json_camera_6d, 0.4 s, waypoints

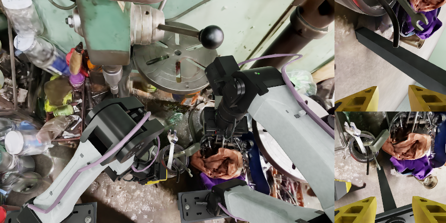R 146 52 567, 4 39 92, 100 2 -5, 37. L -25 240 721, 63 52 58, 78 -40 -48, 31. Camera 1013, 19 -42 -89
{"right": {"position": [0.146, 0.052, 0.567], "rotation": [0.042, -0.920, 0.390, 0.998, 0.022, -0.055], "gripper": 0.037}, "left": {"position": [-0.025, 0.240, 0.721], "rotation": [0.019, -0.752, 0.659, 0.776, -0.404, -0.484], "gripper": 0.031}}

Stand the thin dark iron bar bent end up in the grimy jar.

{"right": {"position": [0.145, 0.053, 0.567], "rotation": [0.044, -0.919, 0.391, 0.998, 0.024, -0.056], "gripper": 0.038}, "left": {"position": [-0.038, 0.250, 0.680], "rotation": [-0.002, -0.731, 0.682, 0.819, -0.393, -0.418], "gripper": 0.031}}
